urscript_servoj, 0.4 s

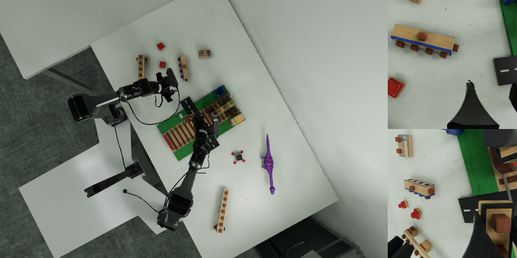R joints 38 118 -84 42 29 25, 374 82 100, 27 62 -74, -21 -71 -67, 31. L joints -5 77 -49 0 36 0, 327 268 137, 50 -4 -87, -9 -100 0, 41. Camera 294 -5 1331, 2 4 -100, 88 -47 0
servoj([0.6600, 2.0629, -1.4723, 0.7284, 0.5029, 0.4351]) # right
rq_move(177) # right
servoj([-0.0856, 1.3361, -0.8530, 0.0022, 0.6242, -0.0047]) # left
rq_move(149) # left

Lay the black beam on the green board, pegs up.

servoj([0.7259, 1.9703, -1.4637, 0.4152, 0.7135, 0.6495]) # right
rq_move(255) # right
rq_move(148) # left
